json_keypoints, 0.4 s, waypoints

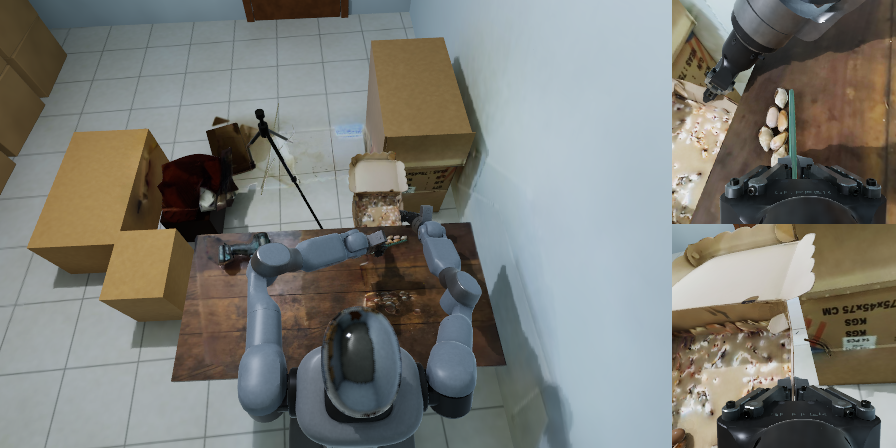R 794 -269 -39, 74 24 -63, 11 -96 -24, 4. L 592 -174 16, 34 -49 -80, -94 -25 -25, 8. Camera -86 31 1419, 49 0 -87, -4 -100 -2
{"right": {"points": [705.1, -297.3, 36.3, 792.5, -257.2, -36.4, 795.0, -280.3, -42.2]}, "left": {"points": [550.8, -115.6, 112.5, 578.9, -177.4, 12.6, 604.8, -170.4, 19.4]}}

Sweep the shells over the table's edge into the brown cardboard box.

{"right": {"points": [705.4, -317.4, 36.2, 793.0, -279.1, -37.0, 795.1, -298.4, -41.8]}, "left": {"points": [559.6, -114.1, 112.3, 592.1, -174.2, 13.2, 610.8, -169.2, 18.3]}}
